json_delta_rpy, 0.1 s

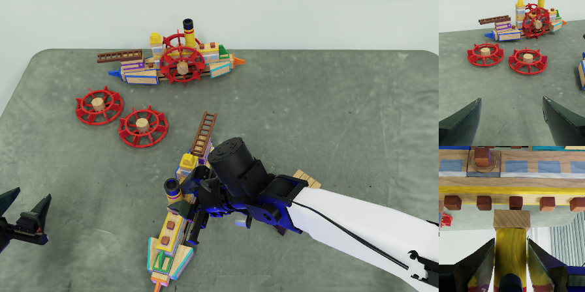R 263 78 147, 19 76 -62, -97 25 0, 28. L 246 331 188, 91 -20 -36, -21 -98 1, 59. Camera -7 -8 715, 57 0 -82, 1 -100 0

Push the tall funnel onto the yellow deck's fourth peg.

{"right": {"position": {"x": -2.0, "y": 1.5, "z": -1.0}, "rotation": {"roll": 0.1, "pitch": 0.0, "yaw": 0.6}, "grip": 0.00}, "left": {"grip": 0.69}}
